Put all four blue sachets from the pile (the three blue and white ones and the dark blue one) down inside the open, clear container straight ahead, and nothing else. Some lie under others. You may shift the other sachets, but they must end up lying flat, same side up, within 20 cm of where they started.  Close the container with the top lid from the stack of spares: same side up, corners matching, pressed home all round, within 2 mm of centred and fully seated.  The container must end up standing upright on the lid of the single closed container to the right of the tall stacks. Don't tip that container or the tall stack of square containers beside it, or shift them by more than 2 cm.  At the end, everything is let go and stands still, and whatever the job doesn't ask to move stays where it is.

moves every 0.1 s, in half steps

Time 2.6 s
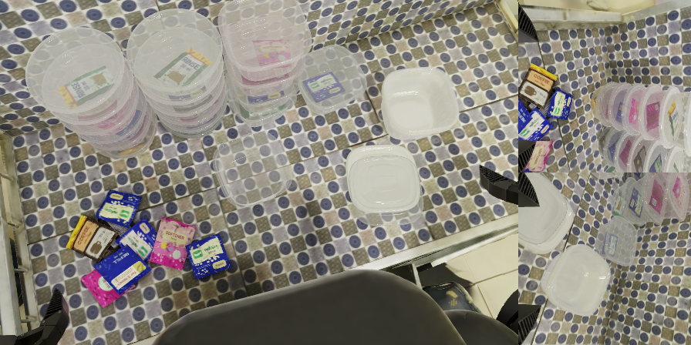C571 R595660319450561562578500563094e595639203 L412659265501556583600498501095e454623142

L512508502499514508500
L526516504497528516500
L542528505495542519500e417446478
L550532506494550523500e401446487
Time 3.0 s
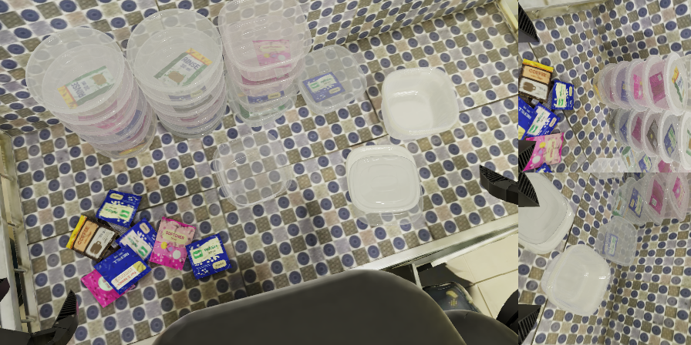C571 R595660319450561562578500563094e595639203 L417662267512558580597511477095e442616139

L550536505493552527500
L552534505494554525500
L552534505494554525500
L548534506494552525500
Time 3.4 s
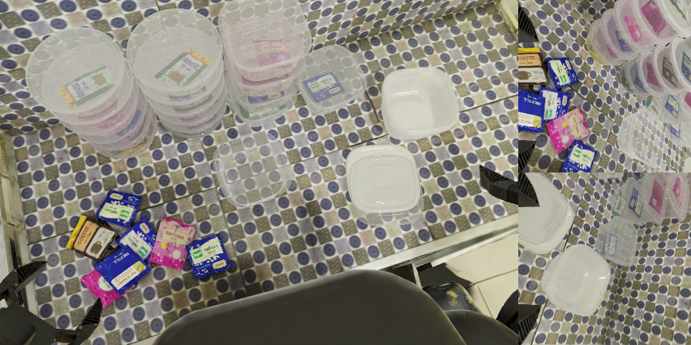C571 R595660319450561562578500563094e595639203 L427669268529566570576528442095e423610143

L550534506494552525500
L549530508495552528500
L549530508495554528500
L549530508496554526500
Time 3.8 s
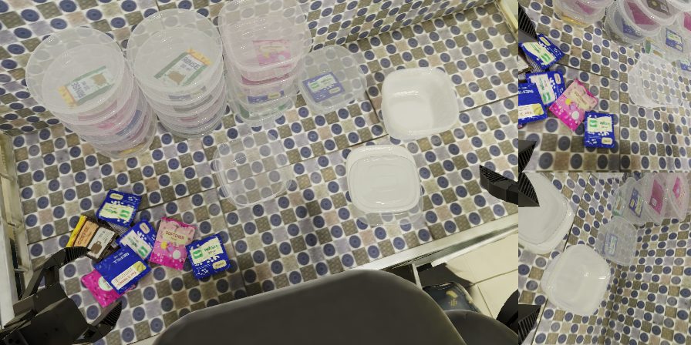C571 R595660319450561562578500563094e595639203 L437675270539575554542538417095e403605155

L547530508496554526500
L547528508495554528500
L547528508495554528500
L545528508495552528500
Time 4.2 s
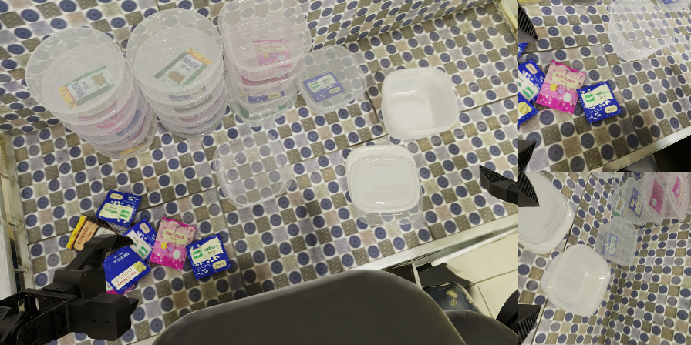C571 R595660319450561562578500563094e595639203 L448681272541584536500539408095e385596182

L543530507495552530500
L538532502495556532500e488370749
L546536502493560531500e527432710
L552534505493556529500
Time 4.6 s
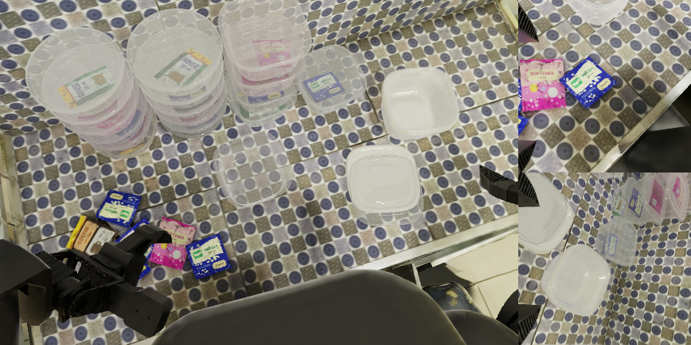C571 R595660319450561562578500563094e595639203 L456688273531593518456531416095e382574227

L548530506495554528500
L547528508496554526500
L547530510495552528500
L549528512497552528500
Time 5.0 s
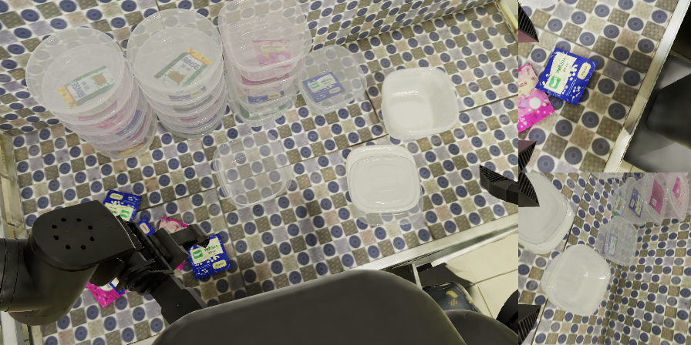C571 R595660319450561562578500563094e595639203 L465694275515599505422515439095e397571255

L545526512498550524495
L541524509496546522495
L529518507497532516500
L521512506498522510500e534518526
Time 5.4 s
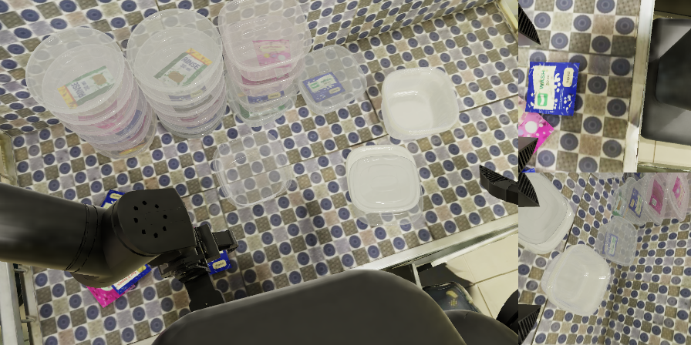C571 R595660319450561562578500563094e595639203 L472698276502600500407502463090e413572269

L508508503499510506500e509516508
L506504501
L502500500
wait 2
L502530500
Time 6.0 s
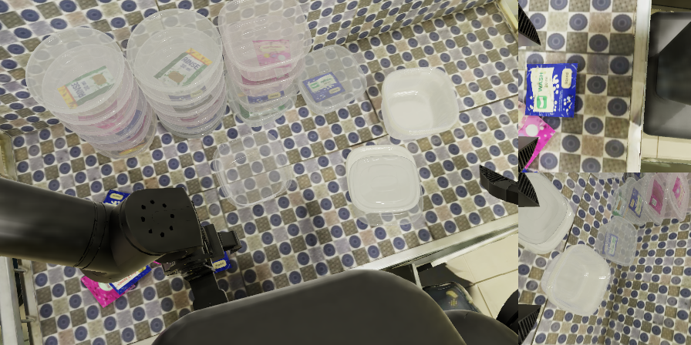C571 R595660319450561562578500563094e595639203 L473699277500600500406500466090e414575270

L500560502
L497568495
L497562495e498562500
L499544496e489554492
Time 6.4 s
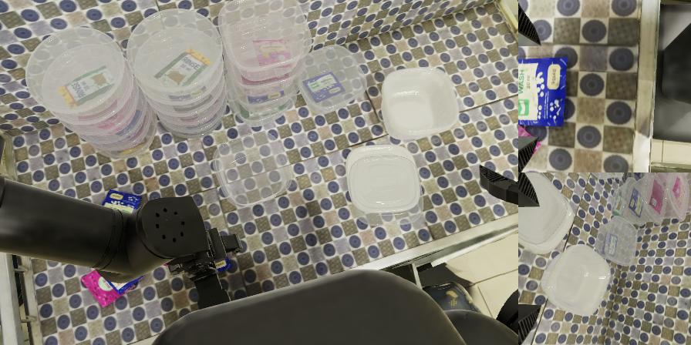C571 R595660319450561562578500563094e595639203 L472711277500600501406500466090e416584271

L501530494
L502514498
L502504500
L502502500500502500494
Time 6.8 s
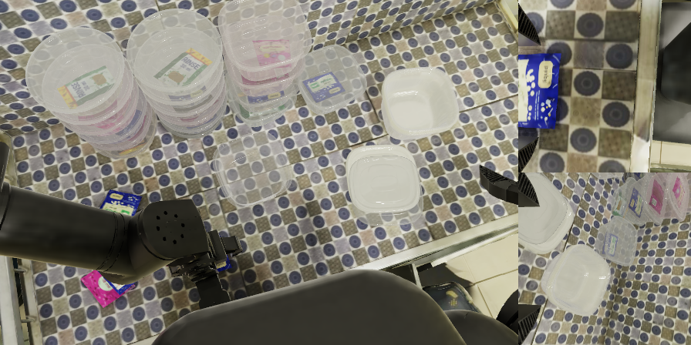C571 R595660319450561562578500563094e595639203 L472714277500600500406500466090e415588271

L502500500500502500494
L500500498500502500489
L500500498500500500489
L500500498500500500489
